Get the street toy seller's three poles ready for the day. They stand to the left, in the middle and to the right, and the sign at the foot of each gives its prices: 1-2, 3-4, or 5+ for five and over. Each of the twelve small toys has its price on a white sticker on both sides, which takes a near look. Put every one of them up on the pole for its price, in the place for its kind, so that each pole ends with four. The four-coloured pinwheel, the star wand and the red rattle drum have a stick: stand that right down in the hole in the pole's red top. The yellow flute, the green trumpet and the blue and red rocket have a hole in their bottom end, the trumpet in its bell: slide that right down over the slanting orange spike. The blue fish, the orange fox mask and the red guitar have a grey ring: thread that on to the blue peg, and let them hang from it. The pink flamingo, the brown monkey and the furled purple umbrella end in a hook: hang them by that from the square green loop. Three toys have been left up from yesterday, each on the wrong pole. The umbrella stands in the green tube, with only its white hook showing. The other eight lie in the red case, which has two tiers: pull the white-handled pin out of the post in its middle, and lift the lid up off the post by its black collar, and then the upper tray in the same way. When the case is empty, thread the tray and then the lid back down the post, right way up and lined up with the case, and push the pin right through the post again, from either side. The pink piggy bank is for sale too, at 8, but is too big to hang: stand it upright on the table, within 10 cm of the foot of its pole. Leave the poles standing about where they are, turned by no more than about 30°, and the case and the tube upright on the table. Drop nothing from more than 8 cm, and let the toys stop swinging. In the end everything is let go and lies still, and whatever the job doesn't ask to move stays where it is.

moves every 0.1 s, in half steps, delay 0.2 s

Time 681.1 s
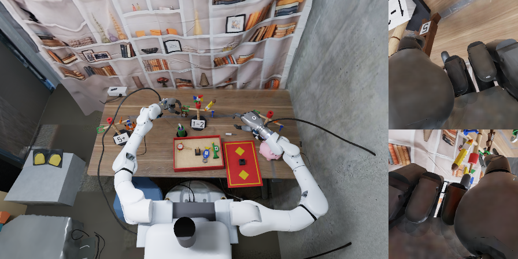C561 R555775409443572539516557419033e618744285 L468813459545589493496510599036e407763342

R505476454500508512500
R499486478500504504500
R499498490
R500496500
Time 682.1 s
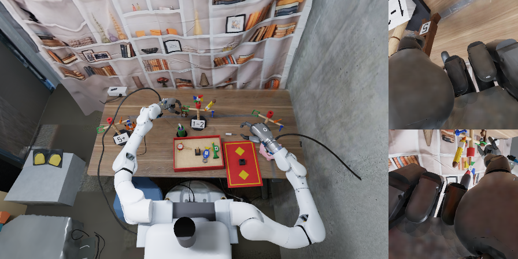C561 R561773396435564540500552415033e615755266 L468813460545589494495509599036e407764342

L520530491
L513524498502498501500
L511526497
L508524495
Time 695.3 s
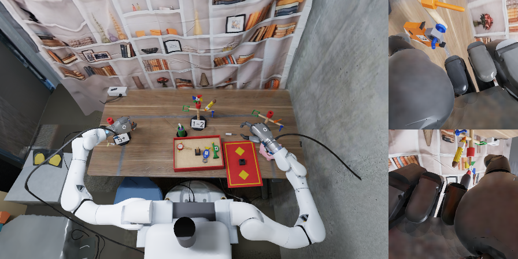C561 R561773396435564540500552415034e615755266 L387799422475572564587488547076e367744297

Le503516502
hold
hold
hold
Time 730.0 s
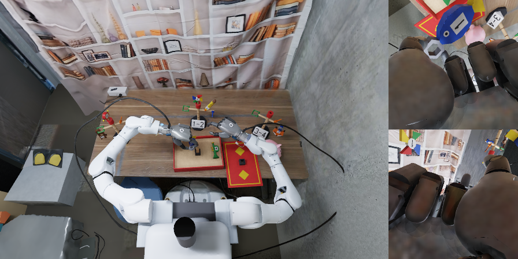C561 R513776401421555528533576445032e604772302 L489781380535592485591470528029e385749334

R453500508507488500500 L504472543496488500490
R479502504504494500500 L503490518497494501490
R493500500 L502498508
hold
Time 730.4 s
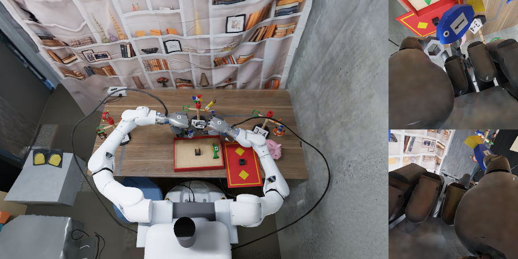C561 R499776403418553523539581456032e596775314 L489773392538591484587471541029e386744337

hold
hold
R480512506
R465518511501500503500
R467516508
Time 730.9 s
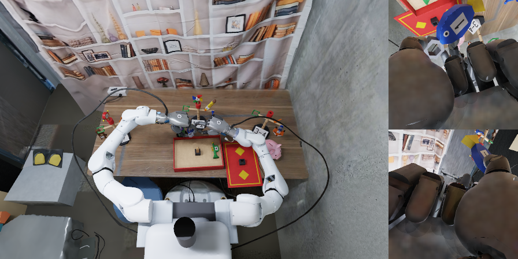C561 R499776403418552523539581456032e594776315 L489772393538591484586471541029e386744337

R477514507
R480514509
R480514506
R483510504
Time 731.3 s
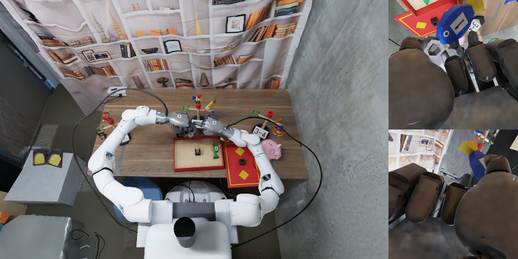C561 R493779404417551523539581457032e591778317 L489772393538591484586471541029e386744337

R491506504
R492504505
R490506505
R488508504
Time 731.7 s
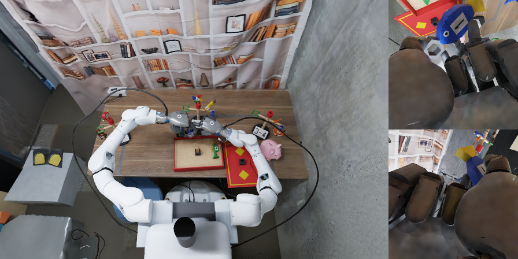C561 R490781405417551522539581457032e589779319 L489773393538591484586471541029e386744337

R492506502
R496500500500502500484
R497496498500502500484
R498496496500500500476
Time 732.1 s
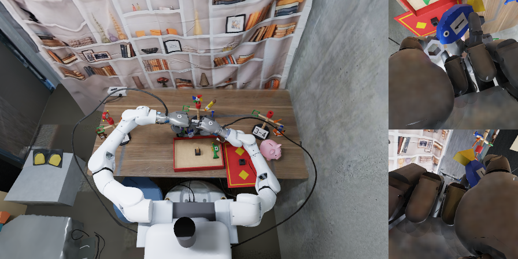C561 R488782406417551523539581457029e587780319 L489773393538591484586471541029e386744337

R502498501500500500484
R503498502500500500491
R503498502500500500491
R503498502500502500491
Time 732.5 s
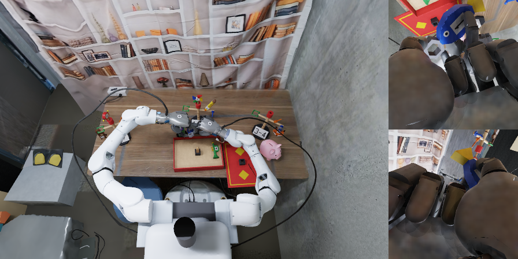C561 R487782405417551523539581457012e587780319 L489772393538591484586471541029e386744337

hold
hold
hold
hold
L497500501500500500517
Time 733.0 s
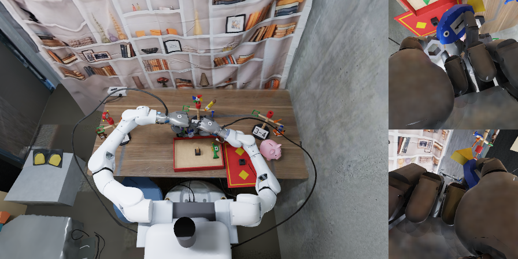C561 R487782405417552523539581456012e588780318 L489772393538591484586471541029e386744337

L496502502500500500517
L488484504500500500515
L484464507
L479446511
R497502498 L478440512
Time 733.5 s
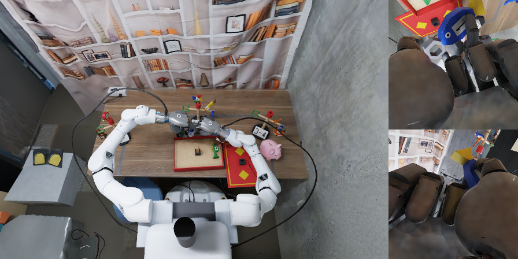C561 R488782406418551523538581456012e588780318 L488771393538591484587472541040e386743337

R497502498 L483454508
R497502498 L489468507
R497502498 L494486501
L500494500
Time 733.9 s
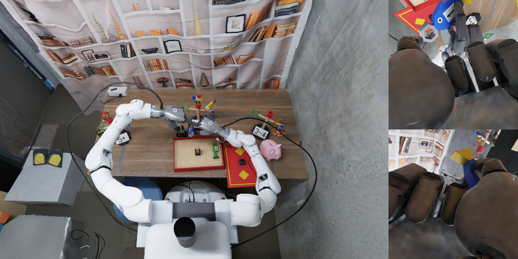C561 R488781406417551524538581456012e588780318 L484761395538591484586471541040e385738338

hold
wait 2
R514512497486506503492 L470490496498488492500
R529522495474512508492 L439480496495476485500
R550544498460518508492 L394482496491460476500
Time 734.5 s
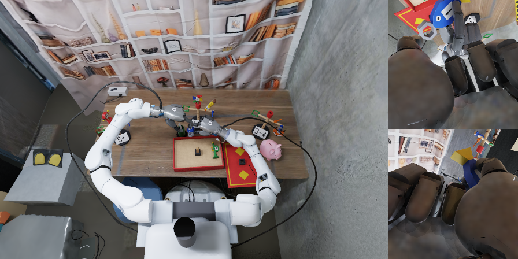C561 R488782405417551523537581455012e588780317 L483760395539591485586471543040e383737335

R559554503449524511492 L374484491488450469500
R565566517444526510492 L375502489488452474500
R562570524444526510492 L398512486490460478500
R564574544446526511492 L430516488492472483500
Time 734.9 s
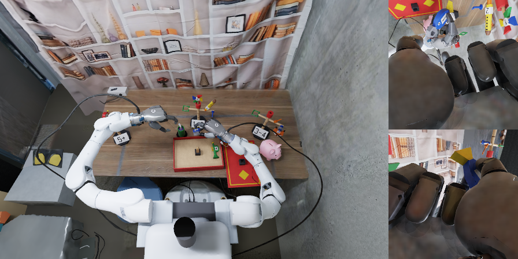C561 R497790406416551519524565428012e592782307 L461755396558581494563460567040e370735314

R562576555446526511492 L440514491495476485500e495530424
R563584574444528510492 L433512494496472483495e497528421
R561588584444528510492 L422514497494468482495e497532414
R552576584454522509492 L391530494491456473500e503588380
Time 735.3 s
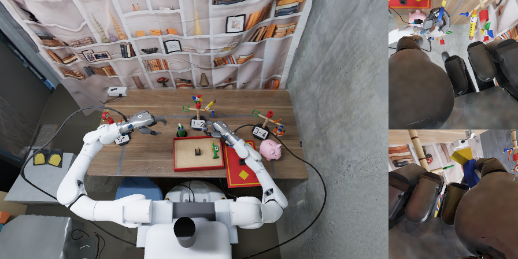C561 R510804416415551514503532405012e593784301 L450758394566576500548458577040e366736298

R543562576463518507492 L359546493488444467500e515622354
R529540556475512506492 L338562492488438467500e523622348
R521526539485508505492 L339568490487442471500e530592363
R509510520493504503492 L400546490492464483500
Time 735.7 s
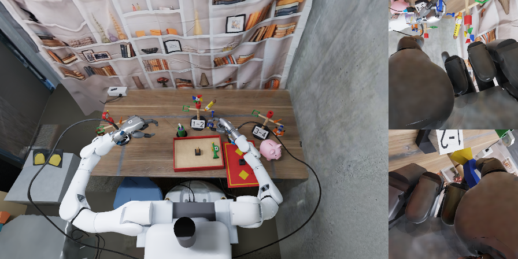C561 R519819431414549511488501401012e589785307 L436763394575565513523456587038e367748284

R505502508 L454520495496482491500
L480506497499492494500
R500496500 L494502499
hold
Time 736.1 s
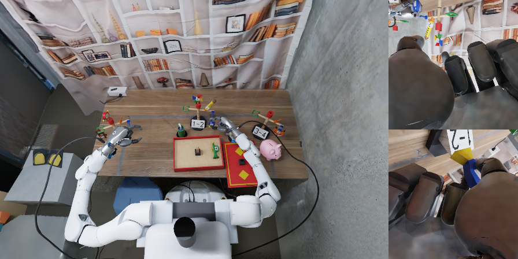C561 R521822435413548511485496401012e587785310 L418772392577558527498460592038e371759268

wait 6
R501500510
R504500521498498499492
R504500528
R503500530
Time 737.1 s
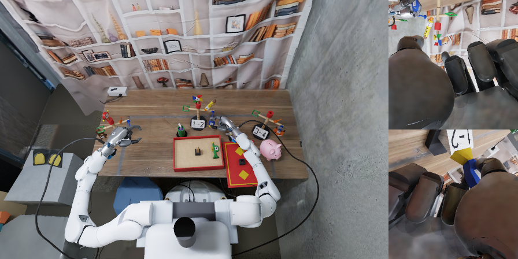C561 R521821436413548511486496401012e587785311 L417772392577557527497460592038e371759267

R502506527
R502508523
R503510518
R500506512
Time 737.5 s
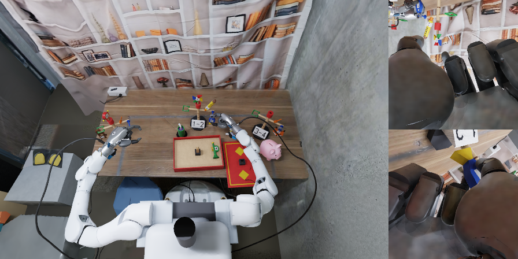C561 R522821441413548510486496401012e585784316 L417772392577557527497460592038e371759267

R499508509
R500510512
R502512513
R502512513
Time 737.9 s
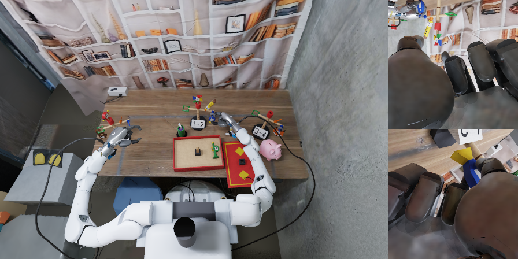C561 R522822443413548510486496401012e583783319 L417772392577557527497460592038e371759267

R499510509
R498506503
hold
hold
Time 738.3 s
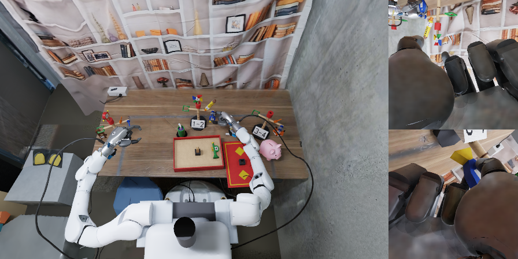C561 R522823446413548510486496401012e581782322 L417772392577557527497460592038e371759267

hold
hold
R501504498501500498518
R501506498500500500518
R501504498500500500512
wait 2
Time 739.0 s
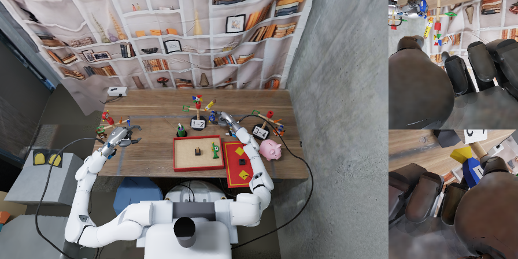C561 R522824445413549510486496401023e581782322 L417772392577557527497460592038e371759267

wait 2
R515492498 L527514498504506509500
R530484497 L555528499506512518500
R558468489 L596546496509522527500
R575456481504502498500 L621556495511528532500
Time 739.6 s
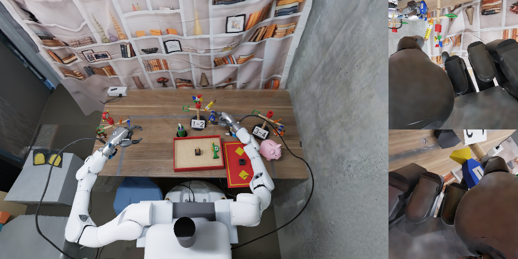C561 R524823445413549510487496401024e582782321 L420774392576560527500459591038e371759268

R582438447516500493500 L633562490511532535500
R573426416525498490500 L632562492513532536500
R555412400530498486505 L632560492513530536500
R537402398532498482505 L633560490510530537500
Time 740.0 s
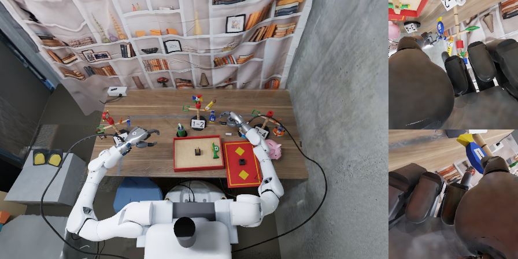C561 R538814438415551513486503401024e593779312 L442785392564575519526455585038e371760277

R523390401537496478507 L634560489510532537506e522534579
R522388403536496475505 L634560489513532536506e536550586
R531392404535496474500 L636556492512532533505
R544398405535496474500 L637556491511532535500
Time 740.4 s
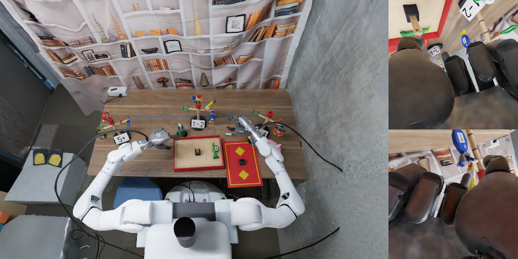C561 R547795419423558525489527404031e608769290 L467799390545588515554460574039e374764292

R553416418527498479500 L636556492511530535500
R559430431522500483500 L636556490513530536500
R549450455515500488500 L633558490513532536500
R536466473510502492500 L631562489511532535500
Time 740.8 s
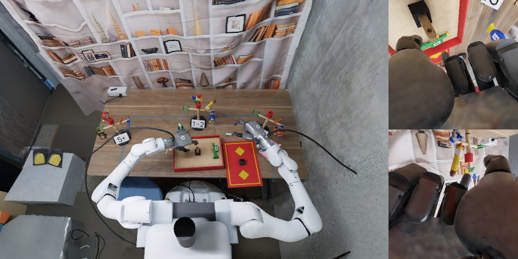C561 R555778401431563536498547412032e615757273 L493811389524596516577471558042e387774310

R517482487505500496500 L615556493509526531500
R508494495 L597550492508524529500
L564538495505516522500
L540526496504510517500
